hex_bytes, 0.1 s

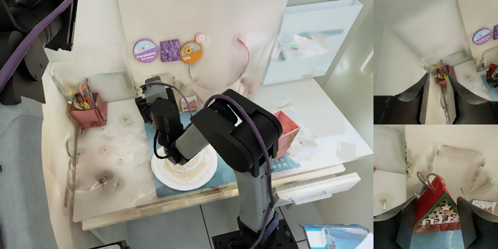R -102 583 557, -29 5 96, 95 -14 29, 58. L -224 224 413, -6 19 98, 91 40 -2, 26. Camera 702, -1 79 62, 100 1 0

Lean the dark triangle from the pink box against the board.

7EF7F48287EF7F583973380C7FA7FA800800800B3A
